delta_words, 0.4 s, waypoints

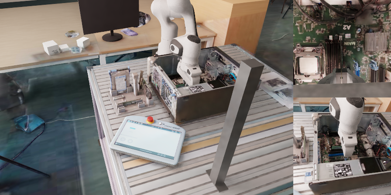R 224 757 1118, -5 100 0, 32 2 -95, 1. Camera 812, 0 60 80, 100 0 0

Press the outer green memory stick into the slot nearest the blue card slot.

R up 3 away 1 tipaway 0 close 1
